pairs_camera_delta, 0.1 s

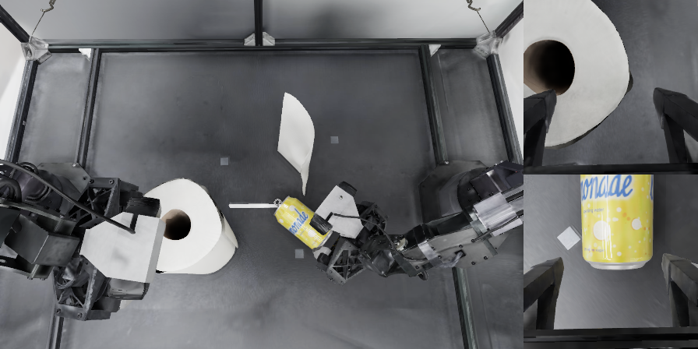R 130 121 695, -35 3 94, 62 -74 25, 70. L -152 106 468, 34 30 89, -11 95 -28, 69. Camera 799, 0 -28 -96

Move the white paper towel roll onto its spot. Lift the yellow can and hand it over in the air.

R: position x=-9 y=-3 z=+24 rotation rx=+0.0 ry=+0.0 rz=+0.3 | L: position x=+1 y=+0 z=+1 rotation rx=+0.0 ry=+0.1 rz=-0.1
